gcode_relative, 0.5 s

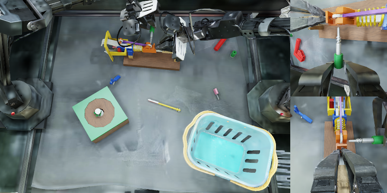R 204 -31 105, 8 79 -60, 100 -8 3, 0. L 295 -9 98, -10 -46 -88, 9 88 -47, 16. Camera -248 -5 862, 32 2 -95, 2 -100 -2

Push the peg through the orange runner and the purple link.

T1 G91 G1 X-1.4 Y0.8 Z0.6
T2 G91 G1 X0.0 Y0.0 Z0.0 A0.0 B0.0 C0.0 S0.0
